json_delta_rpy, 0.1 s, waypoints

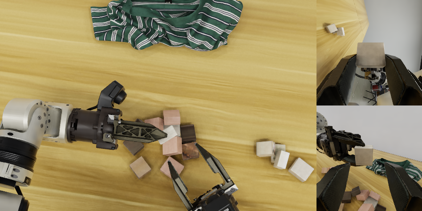R 225 -41 159, 72 66 19, 64 -75 16, 45. L 254 5 163, 3 -100 -2, -24 -2 97, 34. Camera 93 -19 774, 32 5 -95, 16 -99 0

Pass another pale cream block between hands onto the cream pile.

{"right": {"position": {"x": -3.0, "y": 2.4, "z": -0.2}, "rotation": {"roll": 0.3, "pitch": 0.5, "yaw": 0.2}}, "left": {"position": {"x": 1.1, "y": -0.1, "z": 2.1}, "rotation": {"roll": 0.2, "pitch": -0.8, "yaw": -0.4}, "grip": 0.00}}
